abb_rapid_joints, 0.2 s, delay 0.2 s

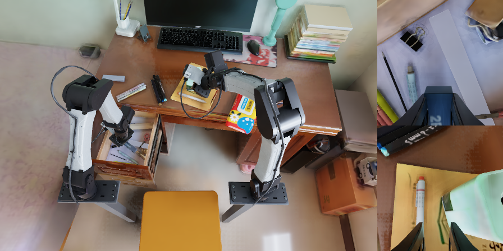R joints 24 107 72 -16 -16 -45, 423 -73 97, 45 50 -74, 89 -35 30, 24. L joints -14 135 46 4 -15 -67, 294 279 -178, 14 22 -97, 80 -59 -2, 22. Camera -190 -44 824, 50 -1 -87, 1 -100 1
T_ROB_R: MoveAbsJ [23.8,107.1,72.1,-15.6,-15.8,-45.1], vmax, fine, tool0;
T_ROB_R: g_MoveTo 23.9;
T_ROB_L: MoveAbsJ [-13.8,135.4,46.2,4.4,-14.5,-66.6], vmax, fine, tool0;
T_ROB_L: g_MoveTo 21.8;

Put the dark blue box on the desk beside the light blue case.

T_ROB_R: g_MoveTo 24.3;
T_ROB_L: MoveAbsJ [-13.2,133.4,45.7,3.5,-13.8,-65.5], vmax, fine, tool0;
T_ROB_L: g_MoveTo 7.2;
